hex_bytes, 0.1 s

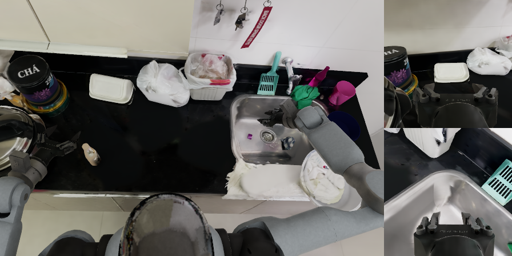R 425 1025 588, -25 83 50, 72 -18 67, 47. L -359 869 410, 22 40 89, 97 0 -24, 86. Camera 1296, 9 89 45, 100 -10 0

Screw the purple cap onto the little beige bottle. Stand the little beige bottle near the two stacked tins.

7A87F688080E7927A48D67BF8397857C77F581D290
